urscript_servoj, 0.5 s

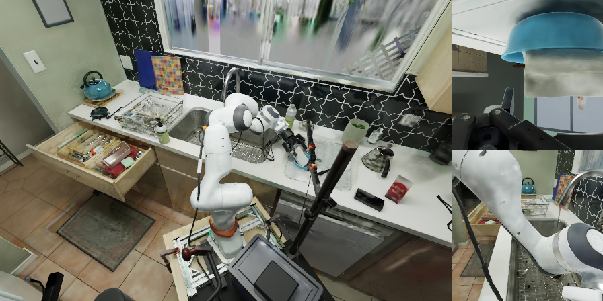R joints -20 37 -42 -101 -39 100 124, 136 -577 329, -90 -19 -40, 21 -98 1, 88. Camera -439 200 1169, 65 -32 -69, -44 -90 1
servoj([-0.3412, 0.6394, -0.7257, -1.7672, -0.6814, 1.7532, 2.1669])
rq_move(0)

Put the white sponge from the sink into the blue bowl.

servoj([-0.3197, 0.6350, -0.7111, -1.7031, -0.6640, 1.6757, 2.1373])
